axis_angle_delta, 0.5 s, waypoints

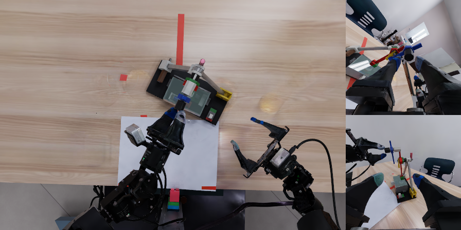R 260 -159 201, 62 77 14, 78 -63 0, 70. L 298 10 241, 91 -40 7, -27 -47 84, 34. Camera 222 20 1209, 7 0 -100, 4 -100 0

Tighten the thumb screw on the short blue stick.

right position: 0.0 0.0 0.0; gripper: 7.0
left position: 0.8 -0.4 0.3; rotation: -0.23 -0.87 -0.43 0.7; gripper: 0.0
